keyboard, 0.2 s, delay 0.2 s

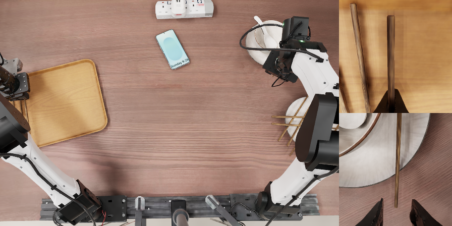R 334 826 401, 16 95 28, 86 0 -52, 23. L -479 873 333, 3 100 -2, 96 -3 28, 3. Camera 889, -1 95 30, 100 1 0

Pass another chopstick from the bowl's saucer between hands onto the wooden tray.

R> f8 L> z11
